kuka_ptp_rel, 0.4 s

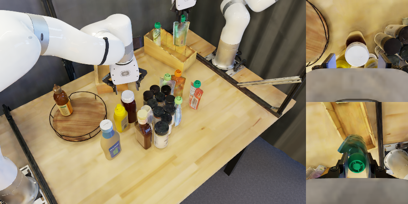R joints 147 48 -186 32 -5 80 64, 164 -363 261, 0 0 -100, -17 -98 0, 30. L joints -11 6 14 64 -2 57 -60, 32 47 180, 1 -1 -100, -42 -91 0, 75. Camera -526 371 890, 49 -40 -78, -63 -77 0

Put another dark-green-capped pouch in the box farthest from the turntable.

R: PTP_REL {A1 -1.68, A2 -10.19, A3 -5.48, A4 0.93, A5 -3.08, A6 -9.81, A7 -5.09}
R: GRIP(14.0)
L: PTP_REL {A1 0.06, A2 2.23, A3 -0.03, A4 -2.18, A5 -0.87, A6 -4.19, A7 0.59}
L: GRIP(75.8)
